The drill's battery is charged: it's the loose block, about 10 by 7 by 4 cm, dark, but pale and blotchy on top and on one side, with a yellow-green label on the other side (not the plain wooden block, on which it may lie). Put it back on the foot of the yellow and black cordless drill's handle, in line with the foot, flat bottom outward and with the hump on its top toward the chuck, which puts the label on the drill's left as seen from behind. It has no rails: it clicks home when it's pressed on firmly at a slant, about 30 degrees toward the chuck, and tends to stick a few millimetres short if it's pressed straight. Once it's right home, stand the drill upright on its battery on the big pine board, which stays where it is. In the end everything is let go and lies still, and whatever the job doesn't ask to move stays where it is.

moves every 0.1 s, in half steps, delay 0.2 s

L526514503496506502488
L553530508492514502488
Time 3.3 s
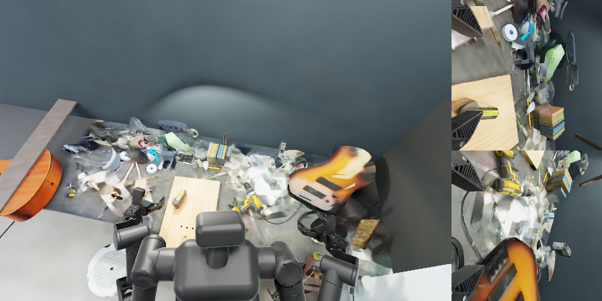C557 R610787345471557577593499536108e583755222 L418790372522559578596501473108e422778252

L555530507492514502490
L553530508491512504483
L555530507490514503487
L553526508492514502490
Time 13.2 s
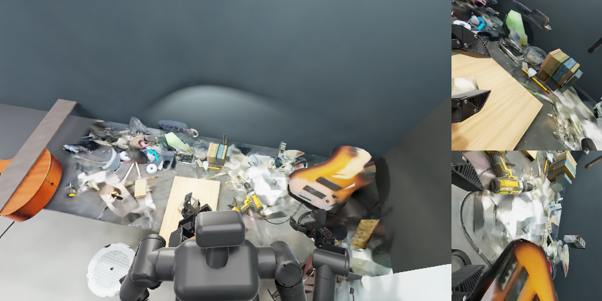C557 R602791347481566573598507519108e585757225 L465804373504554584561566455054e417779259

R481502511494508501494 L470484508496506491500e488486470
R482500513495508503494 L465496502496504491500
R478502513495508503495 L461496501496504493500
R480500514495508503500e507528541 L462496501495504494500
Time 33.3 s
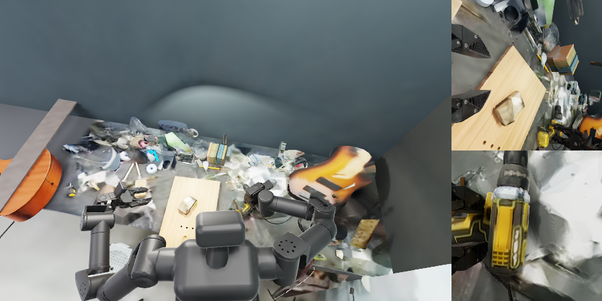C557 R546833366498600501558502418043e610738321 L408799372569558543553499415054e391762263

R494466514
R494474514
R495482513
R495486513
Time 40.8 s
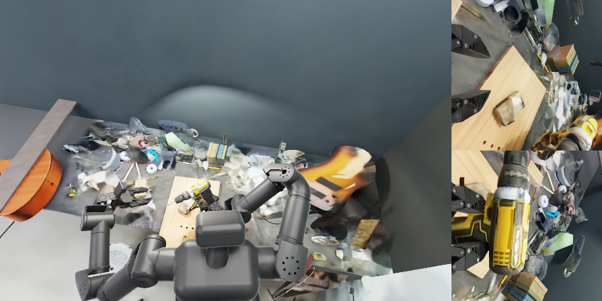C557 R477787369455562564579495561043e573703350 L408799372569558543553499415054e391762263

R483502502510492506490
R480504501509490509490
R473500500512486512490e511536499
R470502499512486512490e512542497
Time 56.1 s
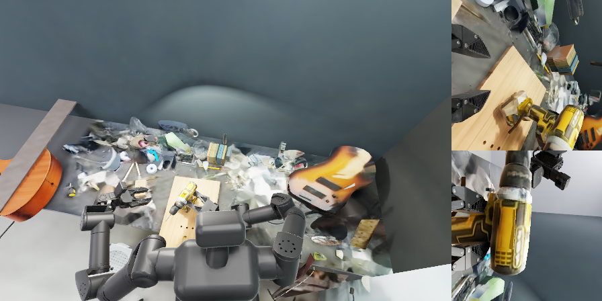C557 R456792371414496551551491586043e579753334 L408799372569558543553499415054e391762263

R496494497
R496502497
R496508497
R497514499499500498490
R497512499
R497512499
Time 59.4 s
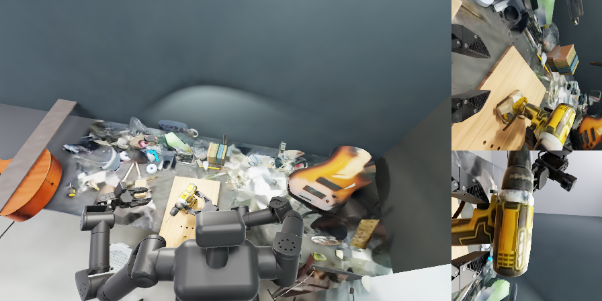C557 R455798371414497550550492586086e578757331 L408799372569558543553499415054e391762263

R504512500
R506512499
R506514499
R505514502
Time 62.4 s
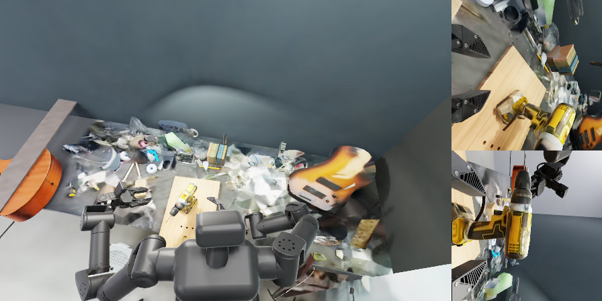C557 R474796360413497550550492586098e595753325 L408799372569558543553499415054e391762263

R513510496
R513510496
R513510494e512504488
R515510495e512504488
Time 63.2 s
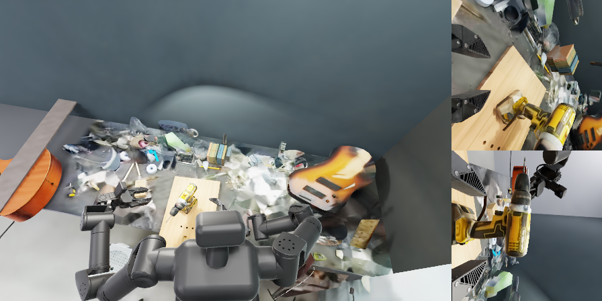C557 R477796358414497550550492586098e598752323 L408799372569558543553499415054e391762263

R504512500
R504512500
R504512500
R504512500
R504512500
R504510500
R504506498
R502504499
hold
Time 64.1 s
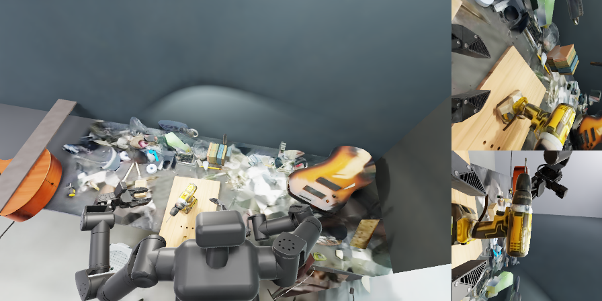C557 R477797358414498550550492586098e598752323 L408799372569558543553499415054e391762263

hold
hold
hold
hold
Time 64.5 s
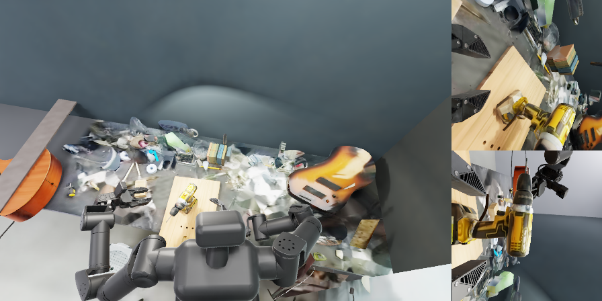C557 R477797358414498550550492586098e598752322 L408799372569558543553499415054e391762263

hold
hold
hold
hold
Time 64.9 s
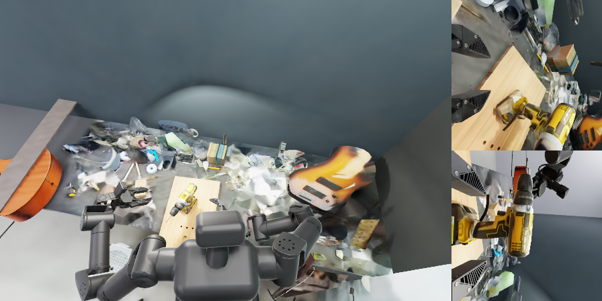C557 R477797358414499550550492586098e598752322 L408799372569558543553499415054e391762263

hold
hold
hold
hold
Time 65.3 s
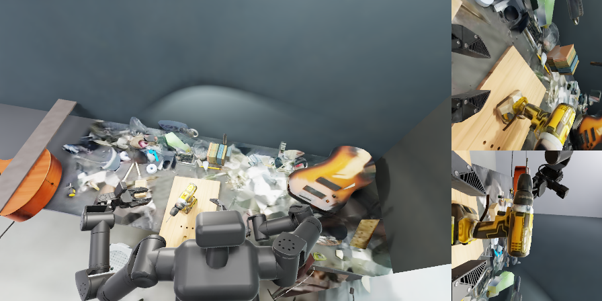C557 R477797358414499550550492586098e598752322 L408799372569558543553499415054e391762263

done
